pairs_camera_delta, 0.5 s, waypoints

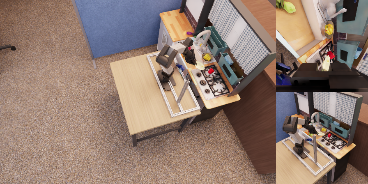R 463 -218 1491, 72 37 58, 69 -29 -67, 5. Camera 1454, 0 -46 -89

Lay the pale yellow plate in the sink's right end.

position x=-33 y=-86 z=+93 rotation rx=+4.1 ry=+4.6 rz=+19.1 grip=-2
